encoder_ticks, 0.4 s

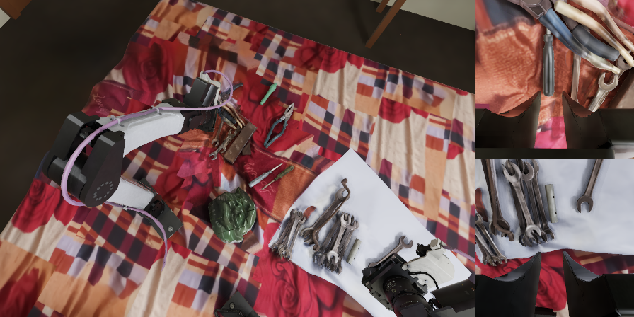R joints -16 86 72 -50 -10 -18, 323 -305 157, 46 4 -89, 8 -100 -1, 28. L joints 15 91 47 -15 -9 -14, 322 334 44, 45 27 -85, 51 -86 0, 28. Camera 155 4 756, 21 22 -95, 73 -68 0
1865,3030,2862,1484,1939,1838,28,2216,3085,2580,1879,1950,1893,28

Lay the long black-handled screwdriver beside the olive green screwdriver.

1865,3030,2862,1484,1939,1838,28,2226,3138,2567,1937,1958,1908,29
